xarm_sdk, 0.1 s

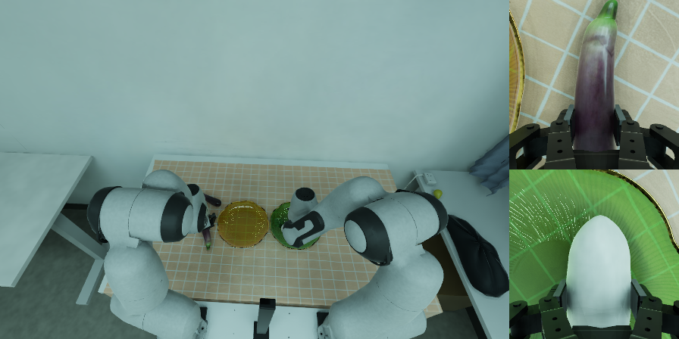R 382 -140 41, 0 0 -100, -85 53 0, 52. L 394 281 32, 2 -1 -100, -42 91 -2, 32. Camera -119 30 1128, 63 2 -78, 4 -100 1
right.set_servo_cartesian([382.2, -140.1, 41.3, 179.8, 0.0, -121.9])
right.set_gripper_position(519)
left.set_servo_cartesian([393.6, 281.0, 32.2, -179.0, 0.5, -155.2])
left.set_gripper_position(316)

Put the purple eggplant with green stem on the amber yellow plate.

right.set_servo_cartesian([384.0, -139.0, 43.4, 179.9, 0.0, -122.9])
right.set_gripper_position(727)
left.set_servo_cartesian([393.7, 278.2, 64.6, -179.7, -0.1, -155.3])
left.set_gripper_position(0)
